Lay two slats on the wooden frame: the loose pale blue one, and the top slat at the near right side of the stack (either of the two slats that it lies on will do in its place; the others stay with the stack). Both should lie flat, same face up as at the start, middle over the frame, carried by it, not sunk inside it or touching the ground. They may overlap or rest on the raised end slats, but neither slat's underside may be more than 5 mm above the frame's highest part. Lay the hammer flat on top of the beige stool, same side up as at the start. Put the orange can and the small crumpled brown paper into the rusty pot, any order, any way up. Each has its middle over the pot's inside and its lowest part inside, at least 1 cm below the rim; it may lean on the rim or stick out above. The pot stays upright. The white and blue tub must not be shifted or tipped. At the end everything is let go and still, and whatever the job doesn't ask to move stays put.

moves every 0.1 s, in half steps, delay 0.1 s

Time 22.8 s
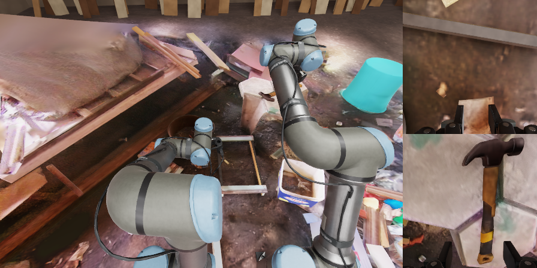C549 R616645468520594528455483588060 L498718385500600500523500403030

L476396545500456500490
L476404543500460500490
L478410539500462500490
L485444524500478500490
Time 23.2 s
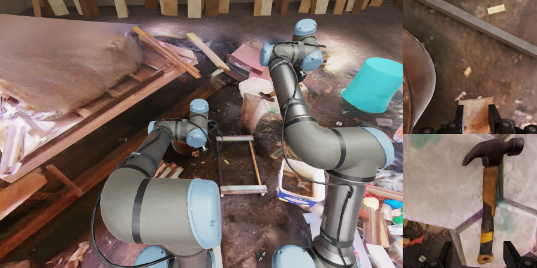C549 R616645468520594528455483588060 L494701393500600500548500412030

L492474511500490500490
hold
hold
hold
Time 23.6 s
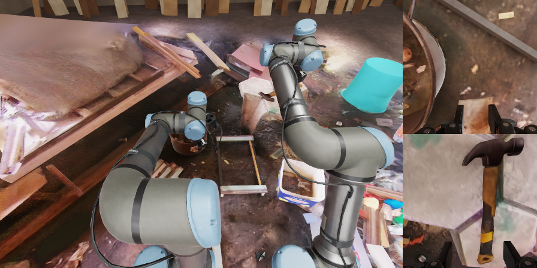C549 R616645468520594528455483588060 L492696395500600500554500416030

L491496521500494500490
L468490574500478500490
L435484636500458500490
L408488671500446500490
L403496662500448500490
